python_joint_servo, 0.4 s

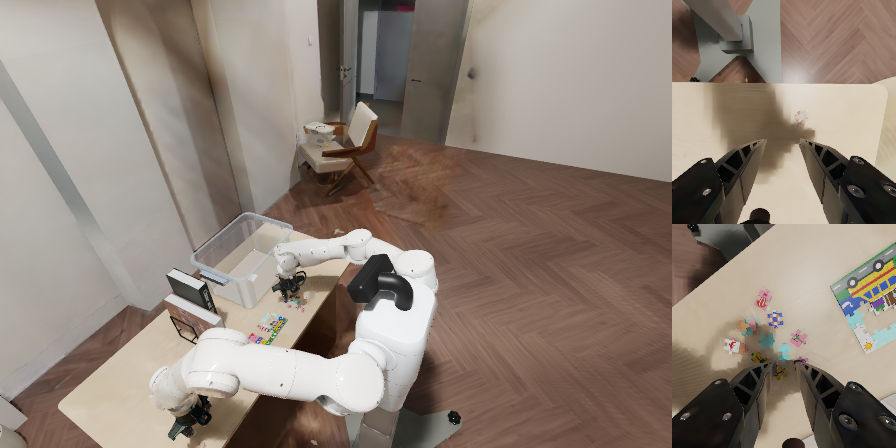R joints -19 -64 2 -54 -20 -32 71, 521 -176 28, 0 0 -100, 47 88 0, 29. L joints -31 -59 93 -80 29 -38 5, 419 393 72, 0 0 -100, -11 99 0, 39. Camera -158 501 1169, 43 -67 -61, -84 -54 0
right.servo_j([-0.336, -1.124, 0.043, -0.934, -0.357, -0.554, 1.237])
right.gripper.move(0.029)
left.servo_j([-0.540, -1.024, 1.616, -1.400, 0.508, -0.671, 0.092])
left.gripper.move(0.039)

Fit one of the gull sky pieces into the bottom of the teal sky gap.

right.servo_j([-0.352, -1.141, 0.036, -0.902, -0.372, -0.564, 1.211])
right.gripper.move(0.020)
left.gripper.move(0.040)
